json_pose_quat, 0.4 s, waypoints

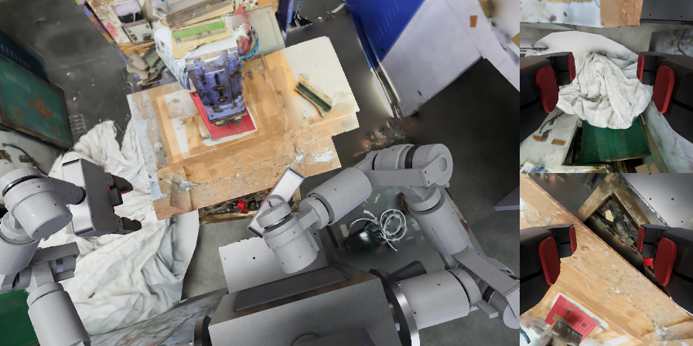R 320 -53 41, 16 -11 -98, -63 75 -19, 106. L 394 413 54, -3 2 -100, -100 0 3, 106. Camera 235 27 1001, 17 -4 -98, -25 -97 0
{"right": {"position": [0.320, -0.053, 0.041], "rotation": [0.057, -0.341, 0.935, -0.081], "gripper": 0.106}, "left": {"position": [0.394, 0.413, 0.054], "rotation": [0.003, 0.707, -0.707, -0.020], "gripper": 0.106}}

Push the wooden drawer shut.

{"right": {"position": [0.265, -0.050, 0.037], "rotation": [0.021, -0.096, 0.995, -0.034]}, "left": {"position": [0.395, 0.415, 0.055], "rotation": [0.003, 0.708, -0.706, -0.018]}}
